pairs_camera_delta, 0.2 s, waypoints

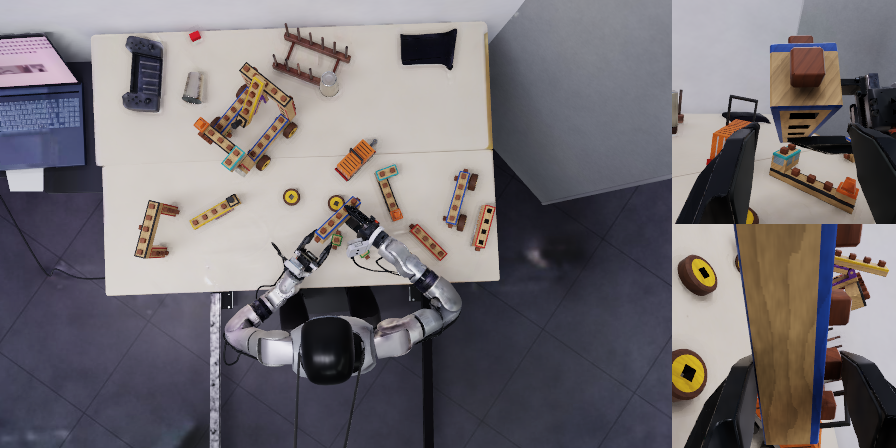R 30 -31 1354, -75 -62 23, 13 -48 -87, 43. L -38 40 1344, 56 -77 -30, 75 63 -22, 49. Camera 1505, 0 -5 -100

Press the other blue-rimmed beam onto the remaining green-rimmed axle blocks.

R: position x=+0 y=+0 z=+0 rotation rx=+0.0 ry=+0.1 rz=+0.0 grip=-43 | L: position x=+2 y=-3 z=+0 rotation rx=-0.2 ry=+0.2 rz=-0.2 grip=+1
